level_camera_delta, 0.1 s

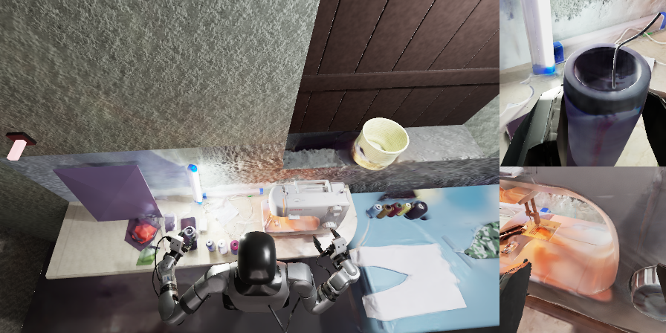R 320 1012 262, -38 26 89, 92 4 38, 80. L -257 1083 286, 39 23 89, 92 0 -40, 44. Camera 1217, 1 86 50, 100 -1 0

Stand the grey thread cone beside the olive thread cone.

R500500500500500500500 L516505469499519500456
